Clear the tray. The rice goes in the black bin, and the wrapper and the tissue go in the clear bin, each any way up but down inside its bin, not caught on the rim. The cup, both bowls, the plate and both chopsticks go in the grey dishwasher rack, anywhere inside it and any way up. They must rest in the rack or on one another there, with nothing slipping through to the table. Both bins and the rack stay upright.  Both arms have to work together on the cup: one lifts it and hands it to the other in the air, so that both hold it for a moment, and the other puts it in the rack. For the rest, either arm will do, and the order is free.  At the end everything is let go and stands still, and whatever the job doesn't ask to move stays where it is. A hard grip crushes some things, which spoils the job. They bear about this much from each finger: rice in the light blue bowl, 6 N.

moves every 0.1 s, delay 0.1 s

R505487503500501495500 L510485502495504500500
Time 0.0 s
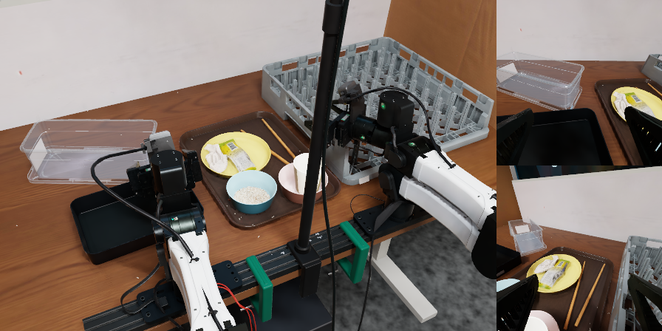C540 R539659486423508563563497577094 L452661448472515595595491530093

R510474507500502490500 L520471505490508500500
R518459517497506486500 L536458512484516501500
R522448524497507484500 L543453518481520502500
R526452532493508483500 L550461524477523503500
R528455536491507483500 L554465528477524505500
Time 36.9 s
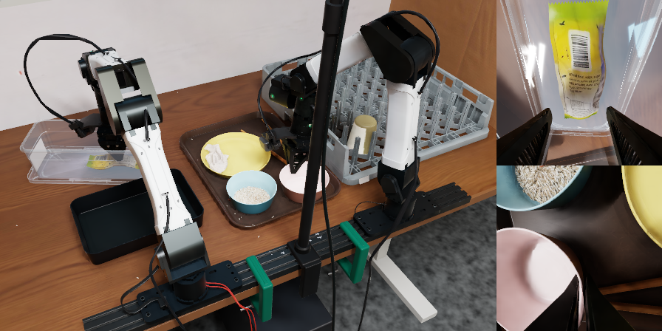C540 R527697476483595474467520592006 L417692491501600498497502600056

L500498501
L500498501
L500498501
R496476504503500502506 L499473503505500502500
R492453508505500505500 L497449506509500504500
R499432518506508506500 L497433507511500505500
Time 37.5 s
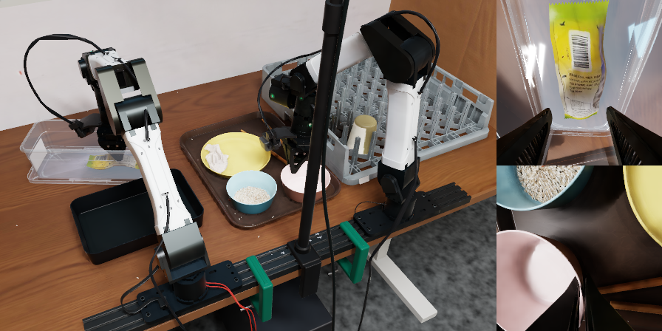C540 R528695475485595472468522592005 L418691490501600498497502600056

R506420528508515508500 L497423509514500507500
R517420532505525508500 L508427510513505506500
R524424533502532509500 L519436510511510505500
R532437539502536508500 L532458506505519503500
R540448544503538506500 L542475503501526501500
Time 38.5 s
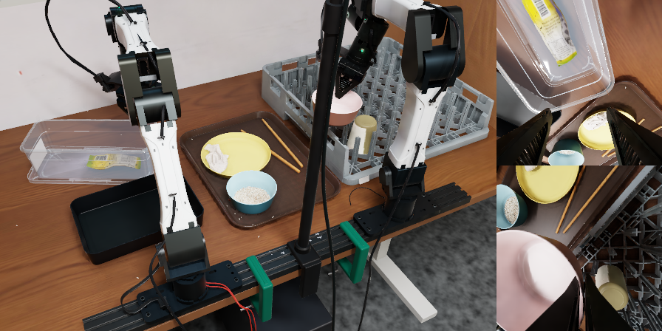C540 R558659506466594496544520587005 L437666494498600505539496592056

R566493559503539496500 L541492503500533501500
R566493555502539496500 L541502503498534500500
R566494554501540497500 L541511504495534499500
R565494553501541498500 L540506508498534500500
R565494554501542498500 L539501513501533500500
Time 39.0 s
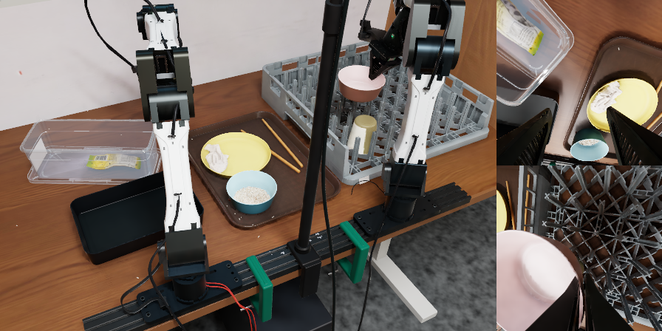C540 R583658528470594514582518554005 L454667495499600503573498568056

R566495554501542499500 L539503514501533500500
R567496553501542499500 L539507513500533500500
R560499546501537499500 L540513514500533500500
R553502539501533499500 L540517516501533500500
R541503530501526498500 L535525509498529500500
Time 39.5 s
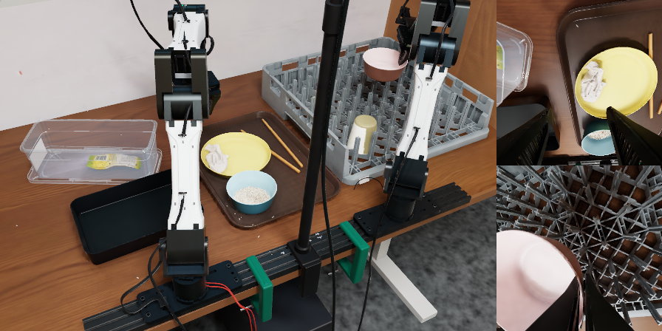C540 R607660549480594526598519508005 L470669499500600503594499533056

R534503524501521498500 L530533503495526500500
R526515515499516499500 L522538499494520500500
R522526508496514499500 L516542498494515500500
R517522502498510498500 L509538499496509500500
R512516497500507497500 L506535498497506500500
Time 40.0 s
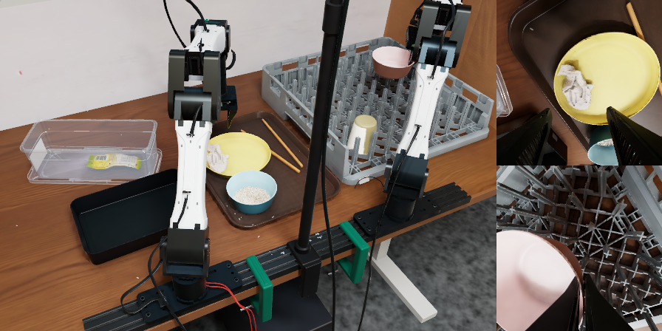C540 R616666557485594529597520487005 L480679500500600501600500506056

R504516497498503498500 L498525499497502500500
R497514498497501499500 L493515498497500499500
R498505501 L494509501
R502504500 L496509500
R502503500 L497509501
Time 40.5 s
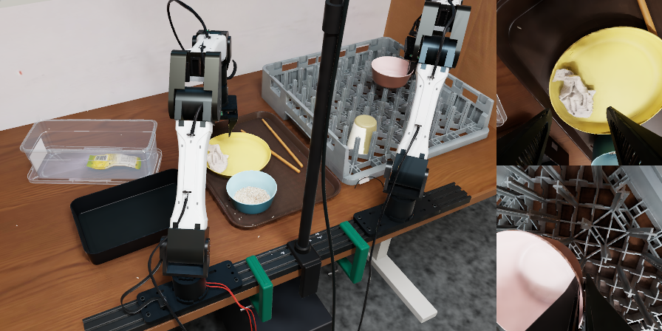C540 R616673556485595527597520484005 L480684500500600500600500504056

R502503500 L497509500
R502503500 L497508501
R502503500 L497508501
R502503500 L498508501
R501503500 L498508501
R501502500 L498508501
L498508501
L498508501
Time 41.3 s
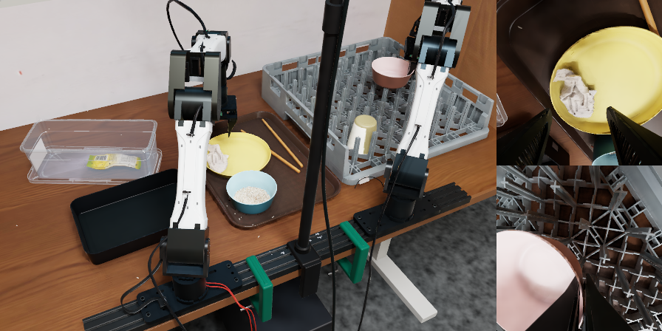C540 R617673556486595527597519483005 L479684500500600500600501504056

L498508501
L500506501
L501502501
L501501501
L501500501
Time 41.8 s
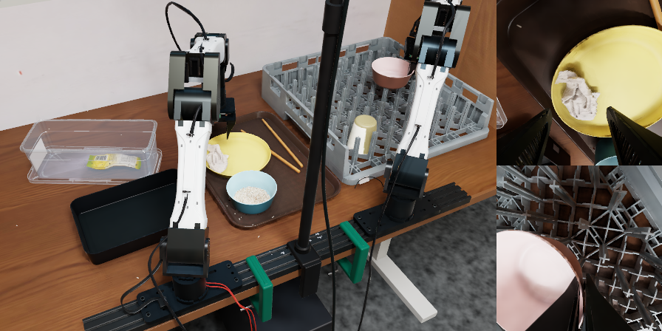C540 R617673556486595527597519483005 L478686500499600498600501504056

hold
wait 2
L509510501500499500500
L516519501500498500500
L515527498
L513531495497498500500
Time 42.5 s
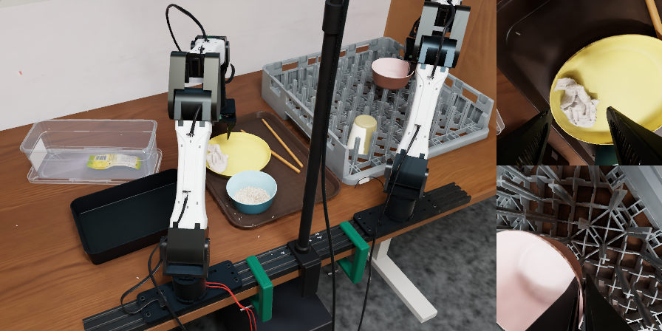C540 R617674556486595526597518483005 L479689501500600501600500505056

L510530495
L507528495
L501518495498500500500
L496510496
L497503498
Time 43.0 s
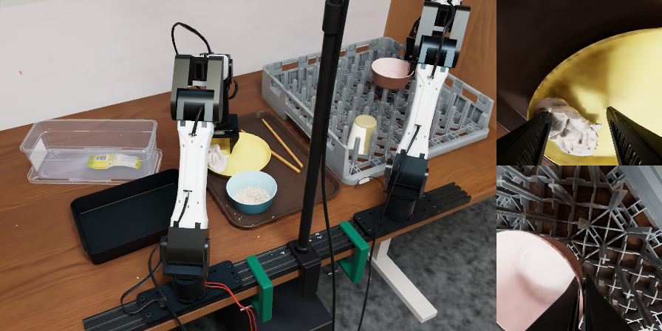C540 R617674556486595526597518483005 L480699501499600499600501505056

L499502498
L499502498
L499502498
L499502498
L499502498
L499502498
hold
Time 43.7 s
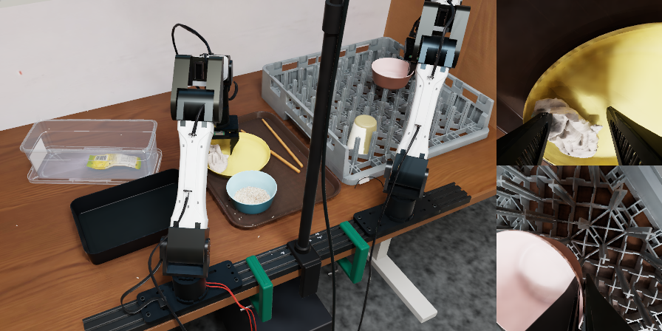C540 R617674556486595526597518483005 L480700500500600498600500505056

hold
hold
R500499500500500500524 L499500499500500500495
R500499500500500500524 L499500500500501500495
R500499500500500500512 L500500499500501500495
L501500499500501500495
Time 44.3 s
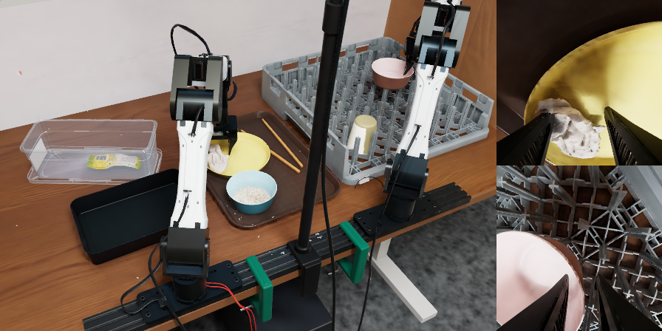C540 R617673556487595527597518483028 L480700500500600498600500505051

L502500499500500500495
L502499500500500500495
L502499500500500500495
L503499500500500500495
L502499500500500500495
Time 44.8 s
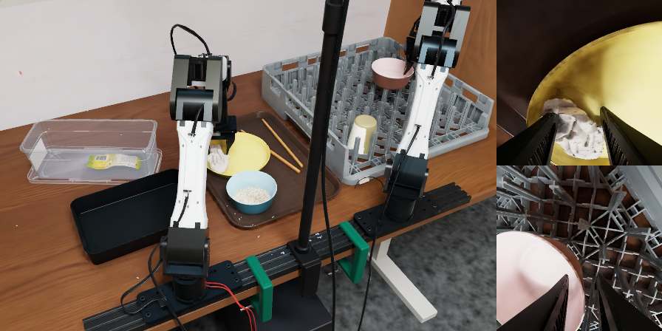C540 R617673556487595527597518483028 L479700500499600498600501505042

L502499500500500500495
L502499500500500500495
L503499500500500500495
L503499500500500500495
L502499500500500500495
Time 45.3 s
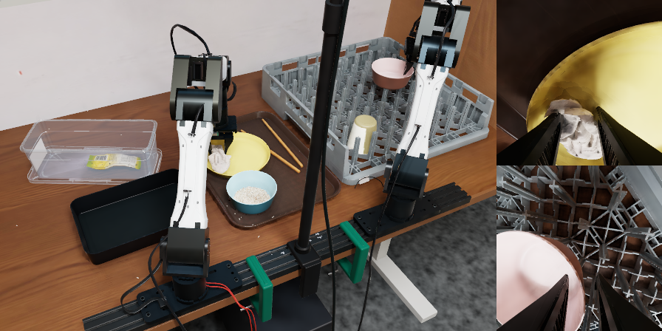C540 R617673556487595527597518483028 L479700500499600498600501505032

L502499500500500500495
L502499500500500500495
L502499500500500500495
L503499500500500500495
L502499500500500500508
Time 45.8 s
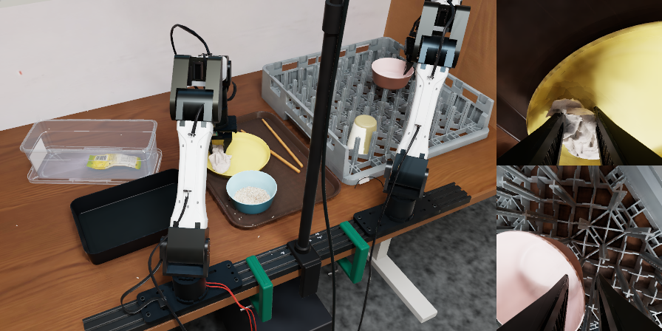C540 R617673556487595527597518483028 L479700500499600498600501505028

R500481501501500499500 L502471504504500500500
R500461501 L503443508507500499500
R480447489503499502500 L492421509509491499500
R460446476504499506500 L482406512514482499500
R441458464503500508500 L462406507515471499500
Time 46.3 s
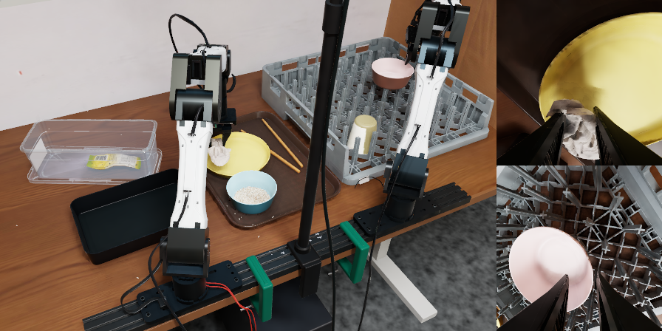C540 R614664554485596525597519483028 L478690499499600495600501507028

R431461459505501508500 L449413502515463499500
R428475454503502508500 L437430499515459499500
R428489450500504509500 L432444497514458499500
R429502448496505510500 L429462493513458499500
R430507447495505510500 L428474492512458499500
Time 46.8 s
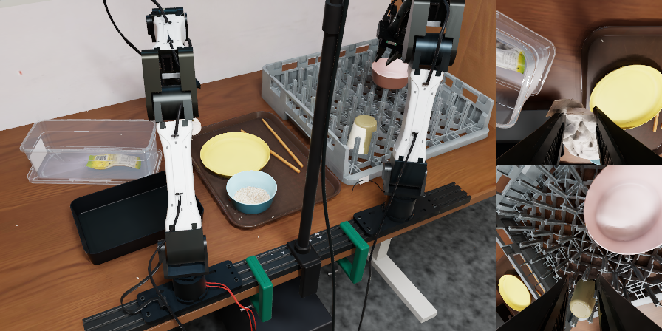C540 R586655538478594525595526485028 L453668498499600507585498552028

R435511448496507507500 L426481495513458499500
R440514449497508505500 L423485499513458499500
R442516449496508505500 L423486497513459499500
R442519449495509506500 L422487497513459500500
R442521449495509506500 L425494498511461499500
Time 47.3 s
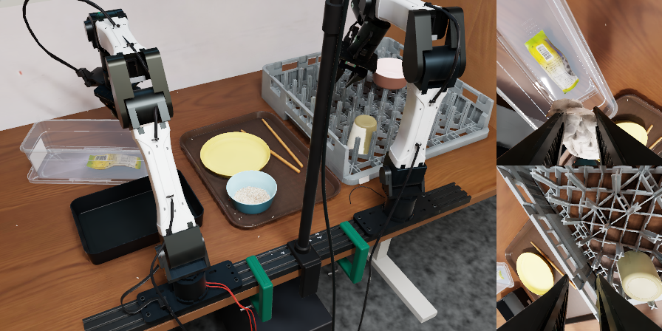C540 R556660518470593520593533484028 L419665495491598518545488588028

R442521449494510507500 L429500497509463498500
R443522451494510506500 L445507496505469497500
R445523452494511506500 L459510494502474496500
R456531459492511503500 L472516494498481498500
R467537466491511500500 L476522495496486500500
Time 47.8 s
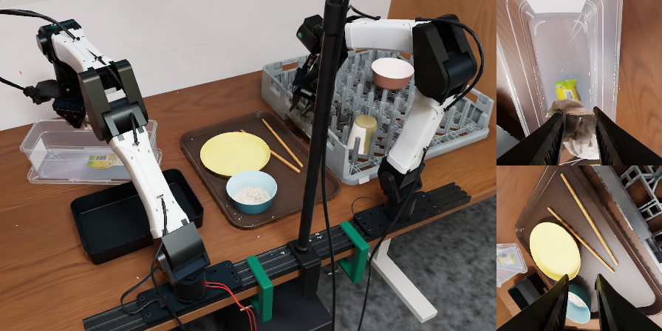C540 R527669499462591515589540481028 L394670492486597519505481598028

R479539476493511499500 L484528496494491500500
R485542479494509498500 L490532497493494499500
R497542485496507497500 L493531498493496498500
R504542491498506497500 L495530500494497498500
R510531495499504497500 L499522502497500497500
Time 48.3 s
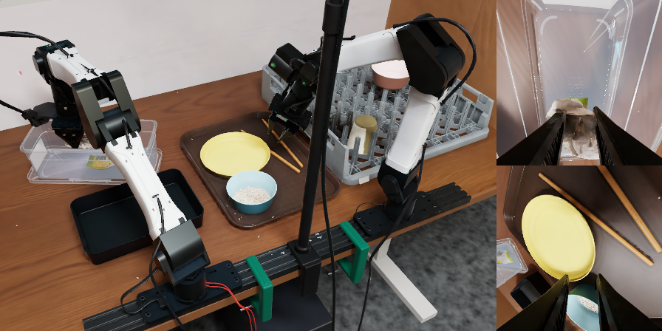C540 R514682490460591512587542472028 L390685491490599509496491599028

R511520496499503496500 L503516503500503496500
R509510497500502497500 L502504505502503498500
R507508498 L502500503
R507508498 L501500502
R507508498
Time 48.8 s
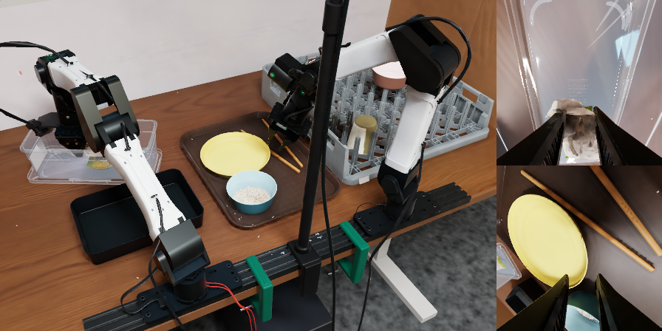C540 R515686489462592511586540469028 L391691491495600507497493600028

R507507498
R507507498 L500498501
R507507498 L500498501
R507507498 L500498501
R507507498 L499498501
R507506498 L499498501
R505503499 L499498501
